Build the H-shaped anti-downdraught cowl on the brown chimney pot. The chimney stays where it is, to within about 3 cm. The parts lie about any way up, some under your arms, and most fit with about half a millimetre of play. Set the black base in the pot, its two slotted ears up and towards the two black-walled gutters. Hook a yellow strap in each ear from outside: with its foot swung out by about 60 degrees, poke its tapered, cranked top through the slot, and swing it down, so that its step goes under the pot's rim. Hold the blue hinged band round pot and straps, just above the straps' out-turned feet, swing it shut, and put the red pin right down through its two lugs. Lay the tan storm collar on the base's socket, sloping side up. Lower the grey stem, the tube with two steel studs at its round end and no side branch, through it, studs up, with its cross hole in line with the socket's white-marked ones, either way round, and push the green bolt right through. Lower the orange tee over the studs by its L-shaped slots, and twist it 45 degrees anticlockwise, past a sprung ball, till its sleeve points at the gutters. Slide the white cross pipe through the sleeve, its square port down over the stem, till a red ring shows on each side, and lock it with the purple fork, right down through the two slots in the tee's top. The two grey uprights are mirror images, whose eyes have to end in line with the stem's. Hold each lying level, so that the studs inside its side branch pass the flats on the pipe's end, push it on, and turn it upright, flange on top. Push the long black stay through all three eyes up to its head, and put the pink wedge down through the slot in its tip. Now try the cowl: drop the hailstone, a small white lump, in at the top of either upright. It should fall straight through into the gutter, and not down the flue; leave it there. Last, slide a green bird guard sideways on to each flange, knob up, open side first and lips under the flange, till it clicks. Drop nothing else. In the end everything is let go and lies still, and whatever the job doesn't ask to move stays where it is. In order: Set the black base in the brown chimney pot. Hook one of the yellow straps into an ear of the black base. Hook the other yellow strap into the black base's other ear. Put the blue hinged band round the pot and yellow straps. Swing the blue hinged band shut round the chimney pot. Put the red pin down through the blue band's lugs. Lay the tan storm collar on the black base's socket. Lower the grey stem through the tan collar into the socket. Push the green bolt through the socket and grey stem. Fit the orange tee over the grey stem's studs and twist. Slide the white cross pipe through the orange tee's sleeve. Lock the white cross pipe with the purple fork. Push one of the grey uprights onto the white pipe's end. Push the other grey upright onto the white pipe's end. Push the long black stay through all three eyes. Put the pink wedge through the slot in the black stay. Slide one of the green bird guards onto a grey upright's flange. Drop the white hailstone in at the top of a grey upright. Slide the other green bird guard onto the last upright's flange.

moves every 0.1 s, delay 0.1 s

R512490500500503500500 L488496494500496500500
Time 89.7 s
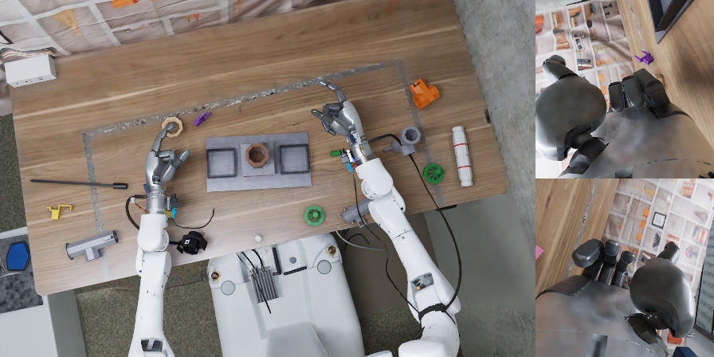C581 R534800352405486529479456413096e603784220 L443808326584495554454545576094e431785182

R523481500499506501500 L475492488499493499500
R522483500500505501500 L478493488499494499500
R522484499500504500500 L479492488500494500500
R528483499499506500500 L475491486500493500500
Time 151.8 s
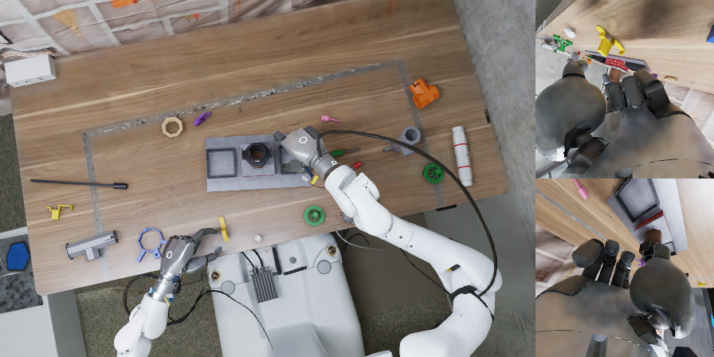C581 R513800316481598511525515404062e619764234 L465824260568566533475478594034e419771140

R518508493507491496467 L509481525502504499500
R514507491507490496467 L511483526502505499500
R513509491506491496488 L510483527502504500500
R509508490506491496500 L511483528502504500500
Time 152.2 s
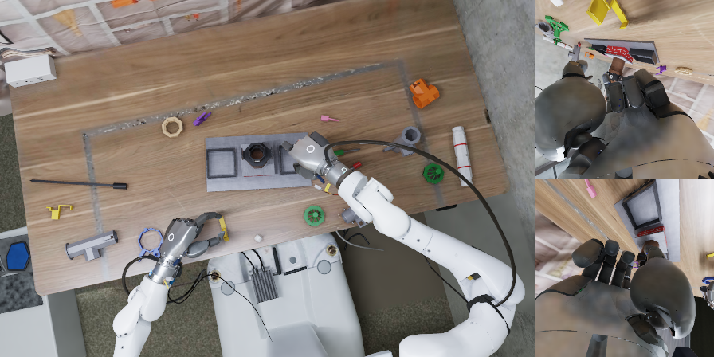C581 R519803313484597518539523411028e627758229 L468816270570564531480476595034e418773148

R506508488507490496500 L512482529502505499500
R504508488507490496500 L510482528503505499500
R502508488506490496500 L510483527502505500500
R499509486506489496500 L511483529502505500500
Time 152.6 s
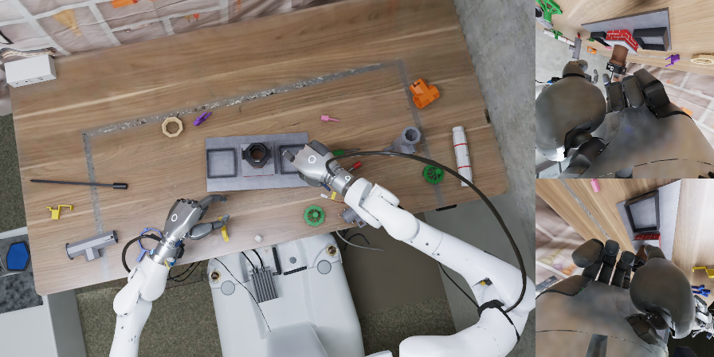C581 R521806309486596525552529419029e632754226 L472809281573562529486473595034e418775158

R499509487506490496500 L510483527502505500500
R498510485506489495500 L509485524502505500500
R496511482508486494500 L509487523502505501500
R493512479508484494500e501503496 L506492514501503500500
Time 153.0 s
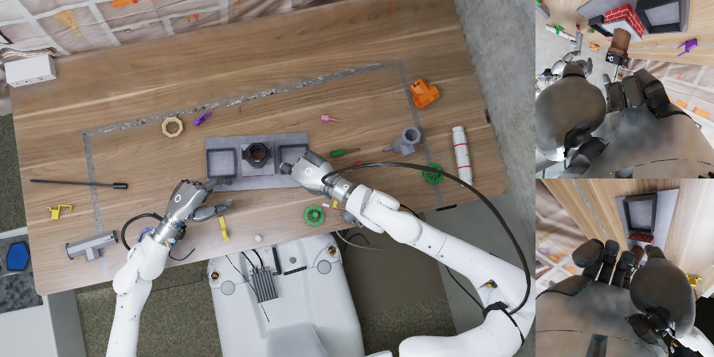C581 R520809304488594533566532432029e633752225 L476802291574562525492470595034e418777168

R492512479508485494500e499506496 L502498505
R489510479507485494500 L501503499
R487509478507484494500 L502503499
R484509478507484494500 L502502499
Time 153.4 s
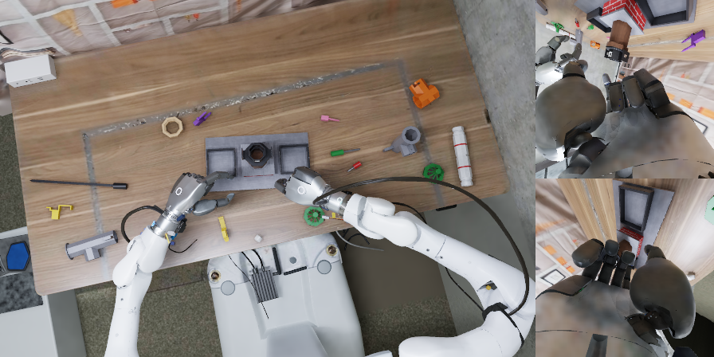C581 R517814296489591541582532452029e633753224 L477800294575561525494470595034e418777172

R483509478507484494500 L501502499
R479508476507484494500 L501502500
R477508476507484494500 L501502500
R473507475506484494500 L501501499
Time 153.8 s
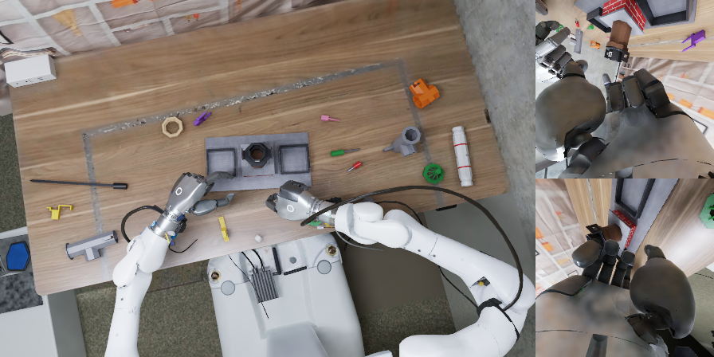C581 R511818287488587547593527475029e630755227 L477800294575561525494470595034e418777172

R470507475505485493500 L502501499
R476503483504490496500 L501502499
R474502483503491497500 L501502499
R472505482503490495500 L501502499
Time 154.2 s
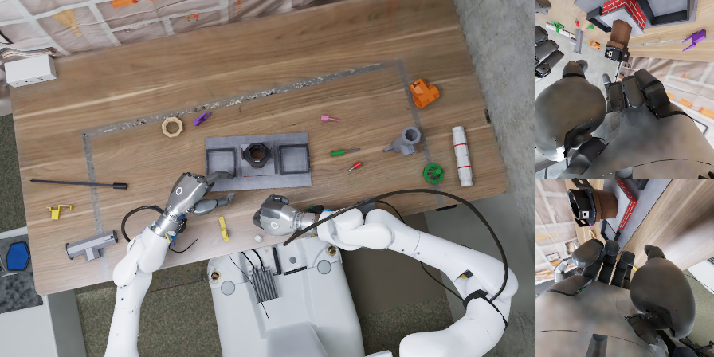C581 R502821279486585551598520493029e623761232 L477800294575561525494470595034e418777172

R468505479503489495500 L501502499
R467504481504490495500 L501502499
R466504480504490495500 L501502499
R466503479503490495500 L501502499
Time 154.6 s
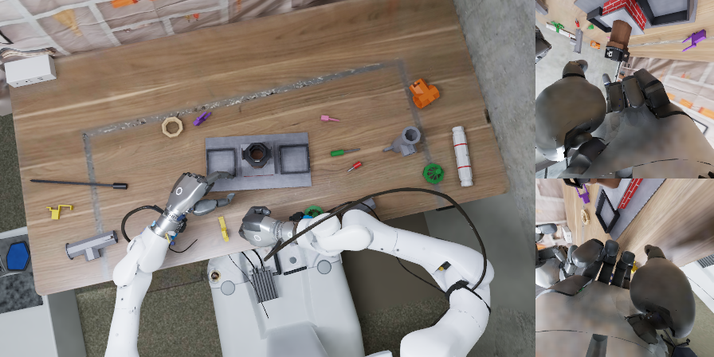C581 R491823272486584553599512507029e613766237 L477800294575561525494470595034e418777172

R468503481502491495500
R471503485502492496500
R475502487502494497500
R480502490502495498500
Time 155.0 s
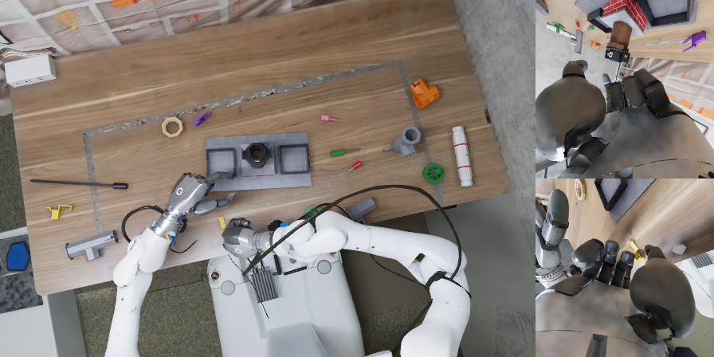C581 R480825265486583554598505518029e601770243 L477801293575561524494470595034e418777172

R485501492501496499500
R489501494501497498500
R490501495
R490500495501498499500
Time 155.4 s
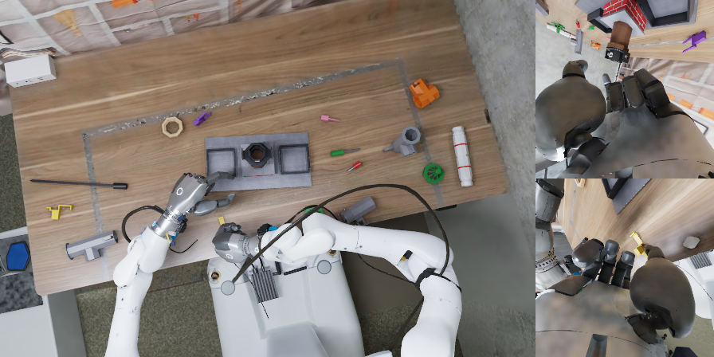C581 R474826262485582555597502523029e595771245 L477801293575561524494470595034e418777172

R491500496
R492500497501498499500
R492501496
R493501497500498499500
